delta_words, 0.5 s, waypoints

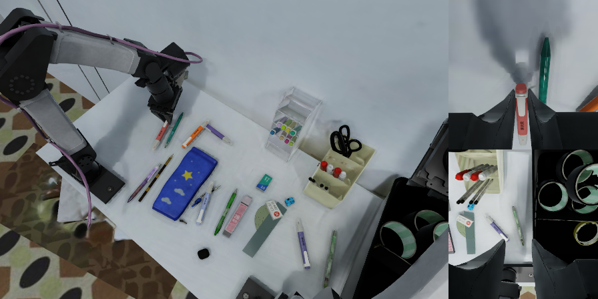R 320 400 164, 29 87 39, 82 -2 -57, 30. L -177 690 499, 9 98 19, 94 -2 -33, 12. Camera 717, 0 87 49, 100 0 0

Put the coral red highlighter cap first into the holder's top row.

R tipaway 0 open 1 L right 54 up 83 near 40 tipaway 17 cw 28 tipright 21 close 12
